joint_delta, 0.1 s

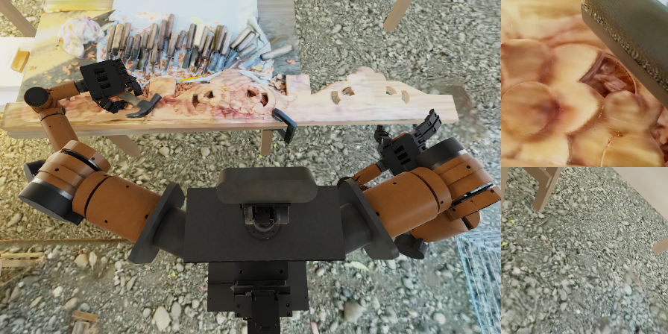R joints 85 -98 56 71 -105 -126 -44, 336 -557 34, 79 -1 -61, 2 100 0, 150, tips -94 -46 167, -184 -207 116, -160 -231 111, -37 -91 43, -19 -109 35. L joints -78 -50 -146 71 -120 -96 -80, 500 532 34, 10 7 -99, 86 -51 5, 33, tips -94 75 148, -104 124 147, -68 126 146, -37 90 43, -18 109 36. Camera -152 24 1037, 32 0 -95, -1 -100 -1

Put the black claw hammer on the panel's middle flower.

Rt500500500i500500500m500500500r500500499l500500500 L466525516484505507484498t500500500i500499499m500500500r500500499
